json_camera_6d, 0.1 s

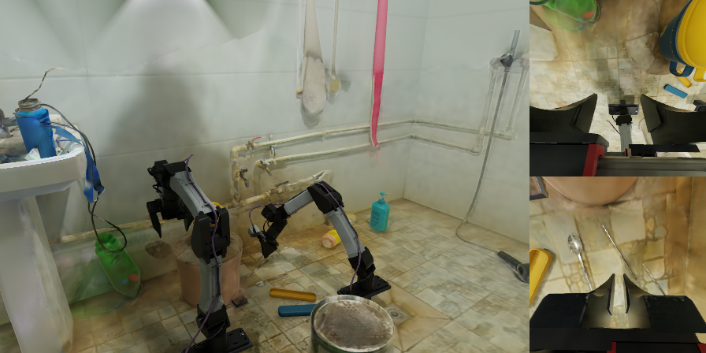R -1 369 1632, -57 81 13, -37 -40 83, 16. L -319 185 1190, -21 71 67, 88 -17 45, 87. Camera 958, 0 -95 -32
{"right": {"position": [-0.001, 0.369, 1.632], "rotation": [-0.728, -0.429, -0.534, -0.374, -0.405, 0.834], "gripper": 0.016}, "left": {"position": [-0.319, 0.185, 1.190], "rotation": [-0.430, -0.683, 0.591, 0.878, -0.165, 0.449], "gripper": 0.087}}

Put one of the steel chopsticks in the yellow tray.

{"right": {"position": [-0.037, 0.387, 1.638], "rotation": [-0.662, -0.361, -0.657, -0.606, -0.257, 0.753], "gripper": 0.018}, "left": {"position": [-0.319, 0.185, 1.190], "rotation": [-0.430, -0.683, 0.591, 0.878, -0.165, 0.449], "gripper": 0.087}}
